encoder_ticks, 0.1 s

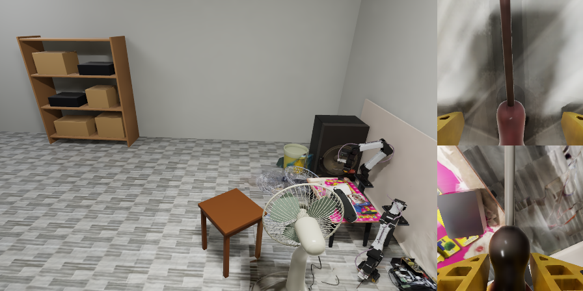R joints -18 60 39 -62 4 12, 156 -302 386, 9 -10 -99, -51 -86 4, 30. L joints 45 175 112 -32 0 8, 299 541 17, -7 -6 -100, 59 -81 0, 77. Camera 1353 1783 1640, 0 -90 -43, -100 0 0
1844,2729,2491,1339,2097,2188,30,2559,4044,3323,1681,2046,2144,77

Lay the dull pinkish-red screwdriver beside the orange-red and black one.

2021,2705,2538,1291,2140,2332,0,2561,4050,3322,1699,2046,2146,78
